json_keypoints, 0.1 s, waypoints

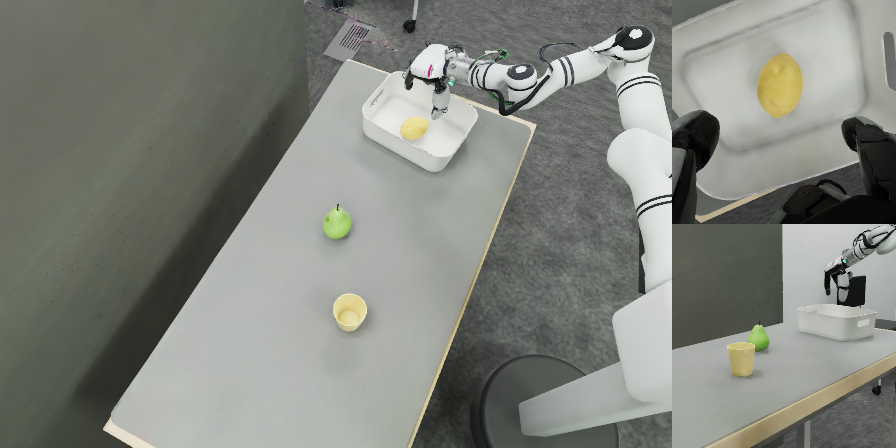R 462 -196 155, 4 -8 -100, 89 -46 8, 88, tips 35 11 153, 33 126 163, 7 68 91, -12 70 87, -32 71 81. Camera 283 697 1111, 20 -43 -88, -90 -45 1
{"arm": {"points": [456.3, -185.6, 274.7, 413.7, -170.9, 151.1, 509.5, -220.6, 159.5], "thumb": [35.4, 10.5, 153.2], "index": [33.0, 125.9, 162.7], "middle": [7.4, 67.8, 91.1], "ring": [-12.1, 69.9, 86.6], "little": [-31.6, 71.5, 81.5]}}

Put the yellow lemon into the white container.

{"done": true}
